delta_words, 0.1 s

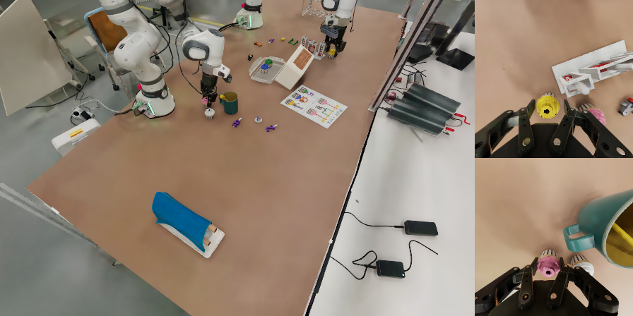R -184 827 972, -22 97 -13, 53 0 -85, 53. L 571 832 1415, -1 100 -1, -52 0 86, 67. Camera 858, -2 81 59, 100 3 0

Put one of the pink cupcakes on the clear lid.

R right 0 open 1 L right 4 down 4 near 2 tipaway 0 close 1
